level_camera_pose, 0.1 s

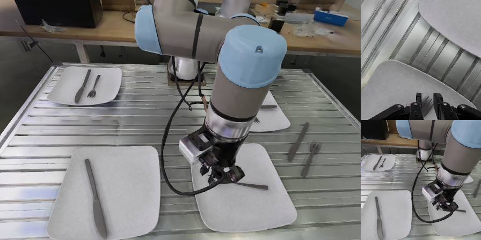R 97 411 235, -1 100 -1, -58 0 81, 22. Camera 483, 5 71 70, 100 -7 0
R524603309499600499442500581022

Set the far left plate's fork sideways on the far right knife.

R544603309499600500478500597022
